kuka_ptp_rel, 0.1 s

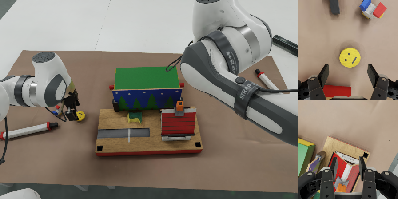R joints 5 -18 24 -116 -7 98 95, 415 -202 305, 7 -24 -97, -90 -44 4, 40. L joints 23 -10 -36 -144 -9 137 -102, 449 342 62, 1 0 -100, 98 18 0, 78. Camera -2 -10 827, 57 2 -82, 4 -100 0

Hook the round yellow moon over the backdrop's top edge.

R: PTP_REL {A1 0.01, A2 -0.97, A3 -1.61, A4 -1.41, A5 0.03, A6 0.91, A7 -4.72}
R: GRIP(40.4)
L: PTP_REL {A1 -0.08, A2 -0.05, A3 0.05, A4 0.07, A5 0.18, A6 -0.10, A7 -0.10}
L: GRIP(77.9)
